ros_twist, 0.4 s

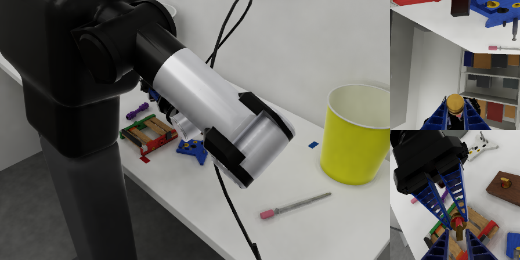R 239 -19 163, 39 81 -43, 65 -58 -50, 21. L 251 9 146, -39 -81 -43, 92 -39 -10, 20. Camera -364 -746 822, 54 56 -62, 72 -70 -1

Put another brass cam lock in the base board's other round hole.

right_twist: {linear: {x: 0.008, y: 0.014, z: -0.009}, angular: {x: 0.02, y: 0.00, z: 0.00}}
right_gripper: {position: 0.000}
left_twist: {linear: {x: 0.000, y: 0.000, z: 0.000}, angular: {x: 0.00, y: 0.00, z: 0.00}}
left_gripper: {position: 0.005}
